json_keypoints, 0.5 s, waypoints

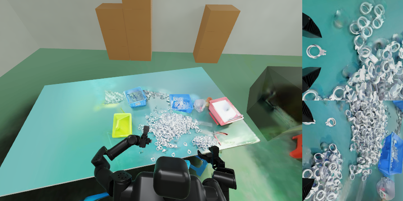R 365 -336 106, 76 22 -61, 27 -96 0, 94. L 446 154 31, 43 -7 -90, -16 -99 1, 55. Camera -60 77 1196, 66 4 -75, 6 -100 0
{"right": {"points": [273.2, -362.5, 179.2, 349.2, -281.3, 106.3, 380.6, -391.3, 106.3]}, "left": {"points": [395.0, 163.2, 139.1, 440.3, 117.2, 31.2, 452.0, 191.7, 30.6]}}

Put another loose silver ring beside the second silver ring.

{"left": {"points": [399.0, 163.5, 125.6, 448.2, 145.6, 17.1, 451.2, 165.4, 17.1]}}
